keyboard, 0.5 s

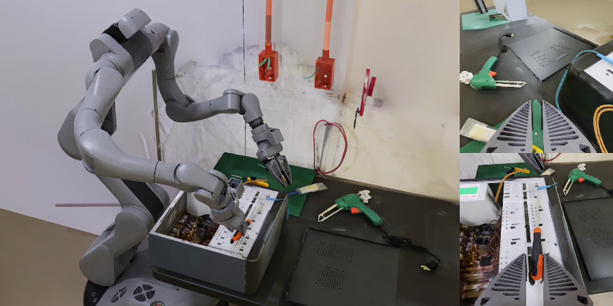R 26 1141 1228, 22 87 43, 89 0 -46, 32. L 215 1198 1554, 45 73 -52, -80 6 -60, 17. Camera 1325, 0 56 83, 100 0 0

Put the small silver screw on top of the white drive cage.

R> a10 r53 s17 z29 L> a8 f70 w26 q1 j3
